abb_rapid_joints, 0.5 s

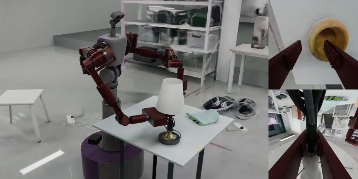R joints 13 42 -68 -86 -95 61 10, 612 -441 176, 72 70 -3, -70 72 0, 15. L joints 2 92 1 -66 -84 87 -50, 556 44 60, 0 0 -100, -30 -95 1, 44. Base. Camera 914 -1849 848, -34 88 -34, 93 36 0
T_ROB_R: MoveAbsJ [12.5,42.0,-67.9,-85.8,-95.1,61.4,10.5], vmax, fine, tool0;
T_ROB_R: g_MoveTo 15.3;
T_ROB_L: MoveAbsJ [1.7,91.6,0.6,-66.1,-83.7,86.6,-50.2], vmax, fine, tool0;
T_ROB_L: g_MoveTo 44.2;
Set_base [0.0,0.0,0.0];

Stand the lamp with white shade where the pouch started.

T_ROB_R: MoveAbsJ [11.3,42.2,-67.2,-85.0,-94.9,62.6,10.2], vmax, fine, tool0;
T_ROB_R: g_MoveTo 48.9;
T_ROB_L: MoveAbsJ [2.6,91.8,1.1,-65.1,-83.2,85.8,-49.4], vmax, fine, tool0;
T_ROB_L: g_MoveTo 0.0;
